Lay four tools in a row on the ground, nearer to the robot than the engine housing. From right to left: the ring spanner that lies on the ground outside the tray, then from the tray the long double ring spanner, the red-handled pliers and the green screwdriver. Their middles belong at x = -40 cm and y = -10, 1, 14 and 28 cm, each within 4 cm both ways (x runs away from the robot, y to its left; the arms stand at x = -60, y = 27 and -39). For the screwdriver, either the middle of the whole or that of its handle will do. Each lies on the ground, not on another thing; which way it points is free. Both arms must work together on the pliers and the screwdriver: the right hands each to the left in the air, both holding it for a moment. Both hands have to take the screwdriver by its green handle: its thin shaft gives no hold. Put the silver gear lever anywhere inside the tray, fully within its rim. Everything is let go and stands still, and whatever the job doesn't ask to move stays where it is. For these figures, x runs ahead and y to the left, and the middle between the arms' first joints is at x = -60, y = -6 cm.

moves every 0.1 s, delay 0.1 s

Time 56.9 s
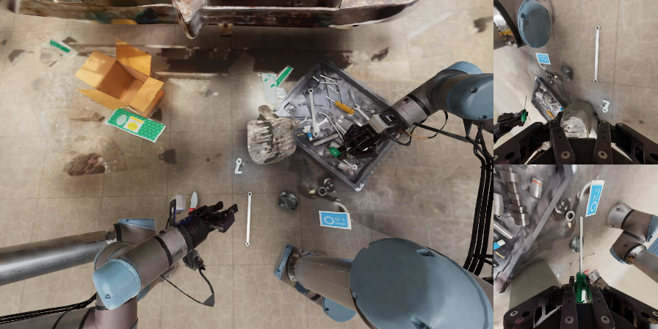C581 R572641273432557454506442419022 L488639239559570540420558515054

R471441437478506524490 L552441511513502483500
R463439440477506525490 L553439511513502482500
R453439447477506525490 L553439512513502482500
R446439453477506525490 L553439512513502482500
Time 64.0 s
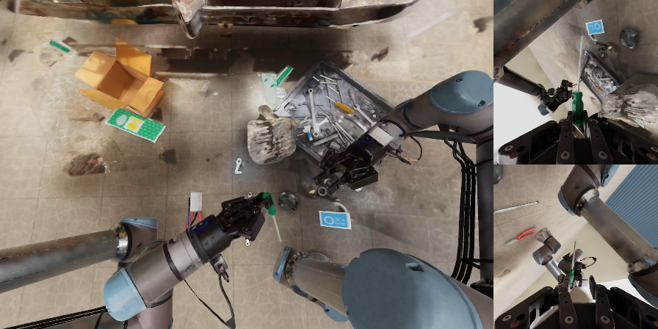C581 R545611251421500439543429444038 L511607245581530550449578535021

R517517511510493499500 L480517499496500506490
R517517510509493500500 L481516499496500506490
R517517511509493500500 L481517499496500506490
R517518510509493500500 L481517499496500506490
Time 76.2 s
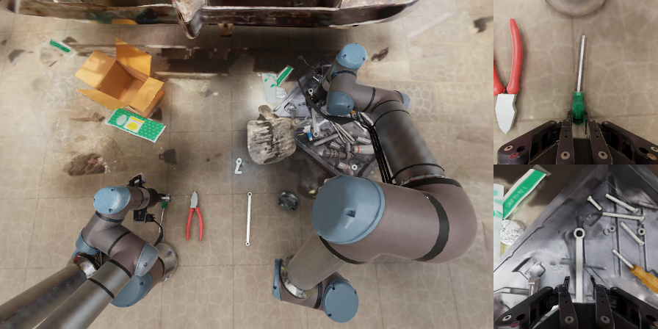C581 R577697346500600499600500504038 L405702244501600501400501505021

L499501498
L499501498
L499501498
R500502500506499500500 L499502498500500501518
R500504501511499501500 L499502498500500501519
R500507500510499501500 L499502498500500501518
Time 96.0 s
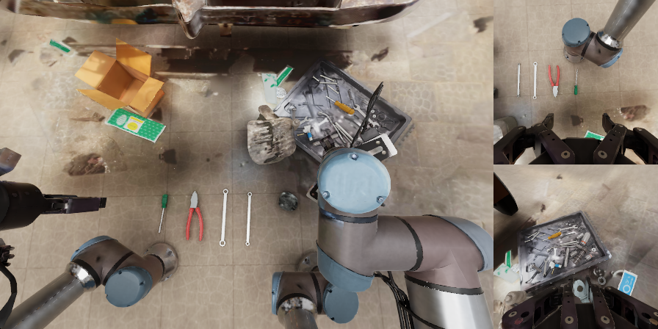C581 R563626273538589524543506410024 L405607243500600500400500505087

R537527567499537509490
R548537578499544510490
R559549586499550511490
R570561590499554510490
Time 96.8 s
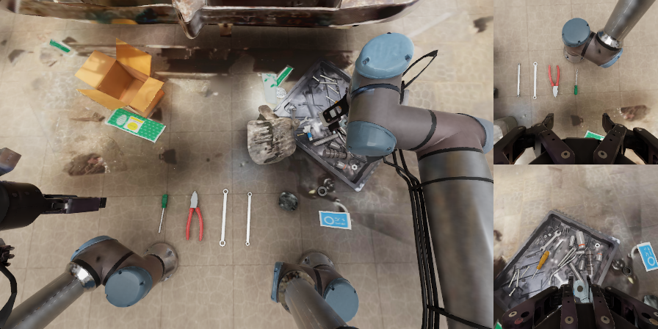C581 R587646307532595498472507404024 L405607243500600500400500505087

R563569549498541504490
R566575544497541503490
R566579538497540502490
R568583534496541502490
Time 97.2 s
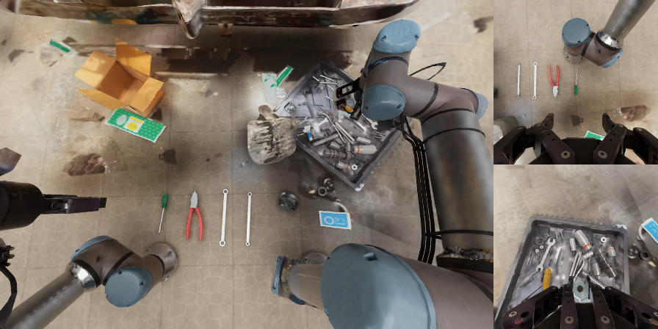C581 R604663320525596485439503421024 L405607243500600500400500505087

R565582528496539501490
R556573521496534501490
R542557514497525501490
R527538508498517500490
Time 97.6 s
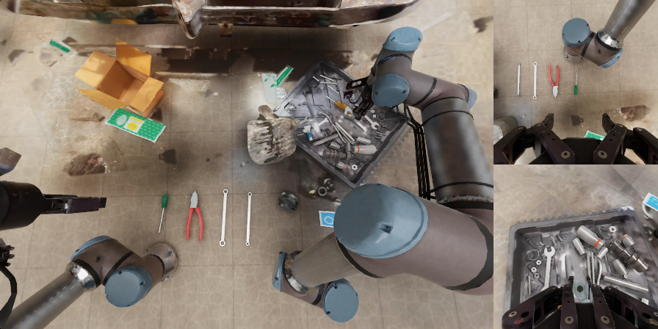C581 R619682327518595475418501443024 L405607243500600500400500505087

R516523504499510500490
R508513502499505500490
R504507500
R502504500
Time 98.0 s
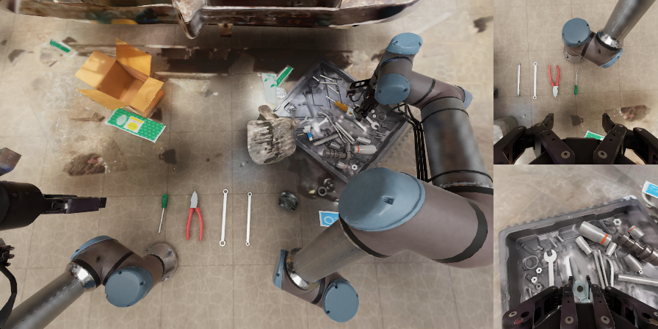C581 R623687328516595473414500450024 L405607243500600500400500505087

R501502500
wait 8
R500505500
R500510500
R500515500
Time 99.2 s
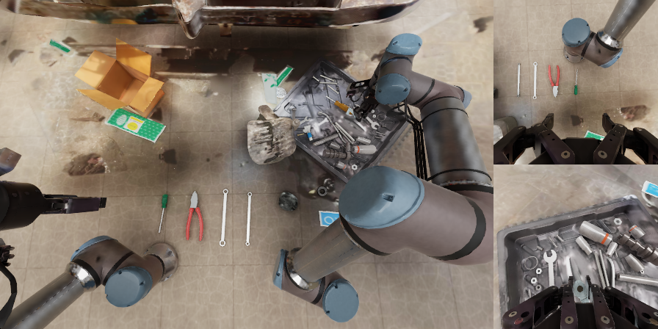C581 R623688328516595473413500450024 L405607243500600500400500505087

R499518499
R499520499
R499521499
R500521499
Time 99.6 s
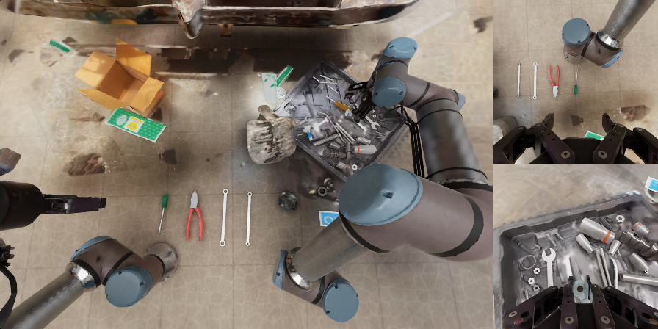C581 R623692328516595473413500450024 L405607243500600500400500505087

R500521499
R500518499
R500515499
R500511499500500500517
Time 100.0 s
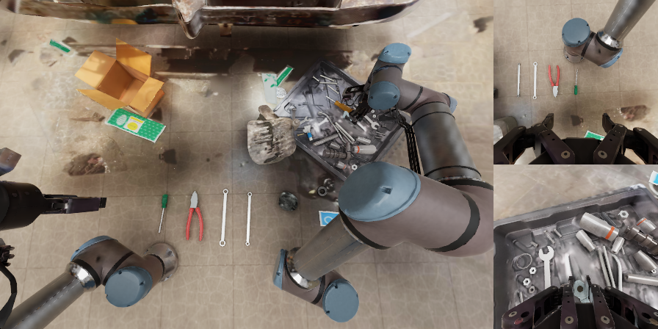C581 R623696328516595473413500450024 L405607243500600500400500505087

R499508500500500500517
R499505500500500500517
R499503500500500500517
R499496499500500500512
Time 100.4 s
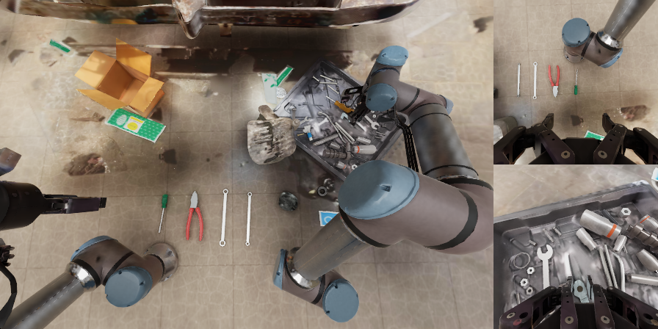C581 R623698328516595473413500450041 L405607243500600500400500505087

R499489499
R499473499500500500540
R500458500500500500540
R500439501501500500540
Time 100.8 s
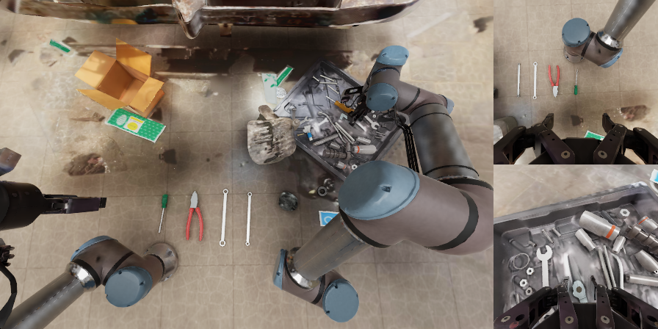C581 R623695327515595472413499450041 L405607243500600500400500505087

R500427501501500500540
R500423500501500500532
R500424500501500500518
R500436500500500500506
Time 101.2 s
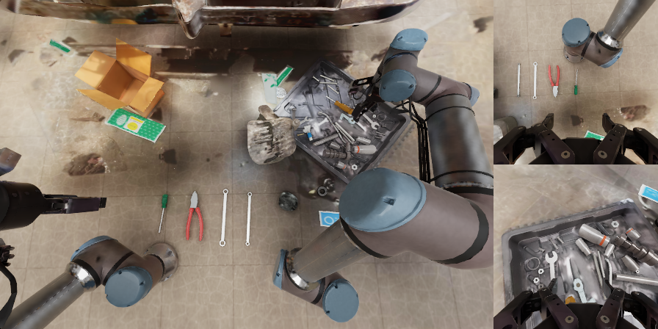C581 R623679328515595473413500450081 L405607243500600500400500505087

R500448500500500500507
R500464500
R500477500
R500486500
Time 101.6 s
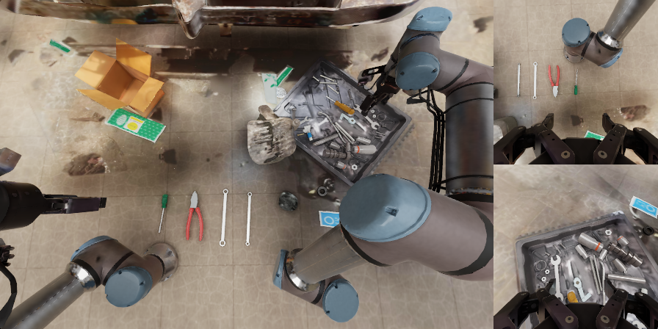C581 R623668328515595472413499450087 L405607243500600500400500505087

R500491500
R500495500
R500497500
hold
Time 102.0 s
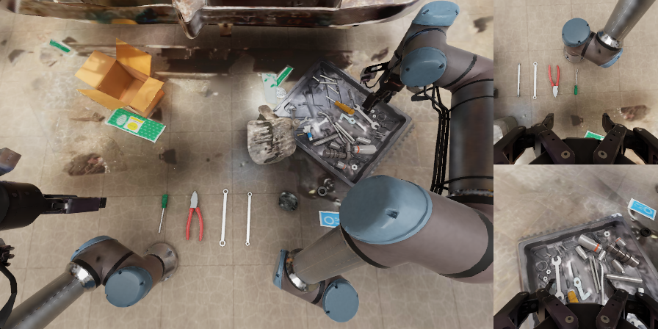C581 R623666328515595473413499450087 L405607243500600500400500505087

hold
R500502500
R500503500
R500503500
R500503500
R500503500
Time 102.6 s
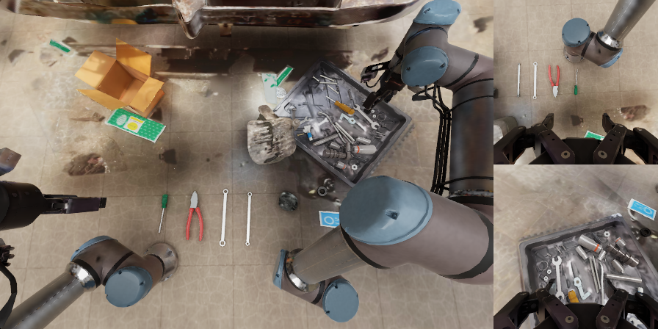C581 R623665328515595473413500450087 L405607243500600500400500505087

R500502500
hold
hold
hold
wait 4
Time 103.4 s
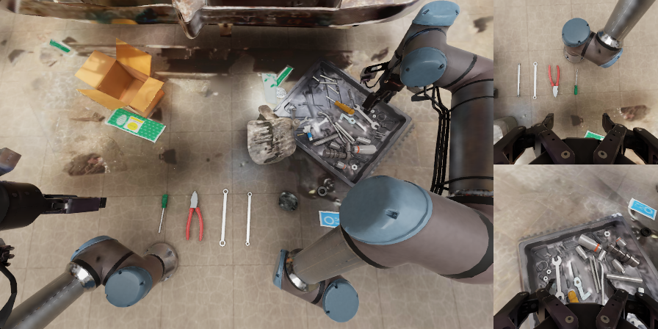C581 R623666328515595473413500450087 L405607243500600500400500505087

hold
hold
hold
hold
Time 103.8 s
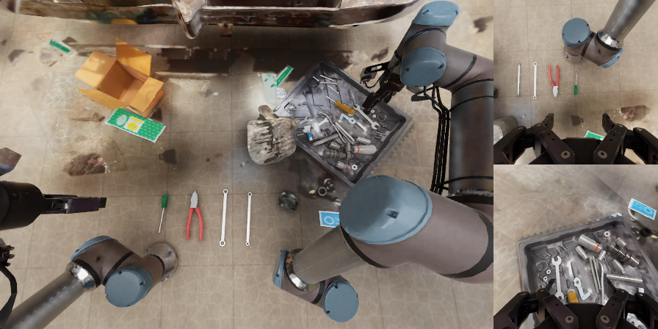C581 R623666328515595473413500450087 L405607243500600500400500505087

hold
hold
hold
hold
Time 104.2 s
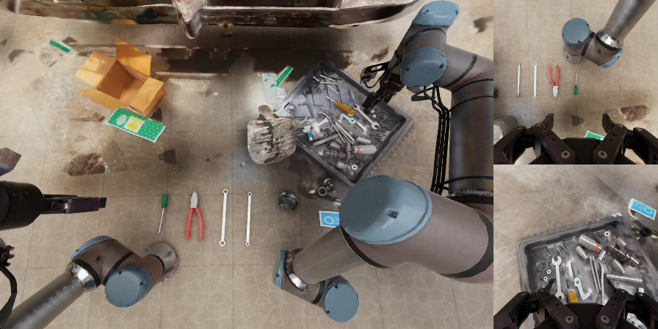C581 R623666328515595473413500450087 L405607243500600500400500505087

done
